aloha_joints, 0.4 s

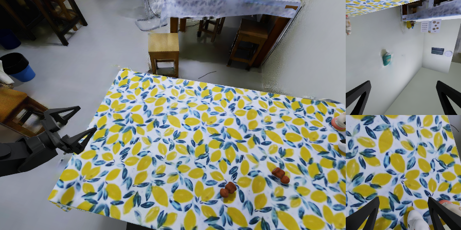R joints -42 75 74 -56 -20 49 -15, 449 -581 155, 34 30 -89, 85 -50 15, 73. L joints 54 -72 -116 97 -123 -1 -53, 449 300 234, 70 -72 -4, 72 69 4, 99. Torso joints 20. Base. Camera 219 24 646, 52 1 -86, 1 -100 0
[0.938, -1.261, -2.016, 1.692, -2.151, -0.010, -0.933, 0.99, -0.731, 1.309, 1.283, -0.982, -0.345, 0.855, -0.261, 0.73, 0.020, 0.000, 0.000, 0.000]

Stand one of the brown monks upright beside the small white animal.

[0.938, -1.261, -2.016, 1.692, -2.151, -0.010, -0.933, 1.00, -0.564, 1.344, 1.284, -1.039, -0.502, 0.695, -0.476, 0.74, 0.020, 0.000, 0.000, 0.000]
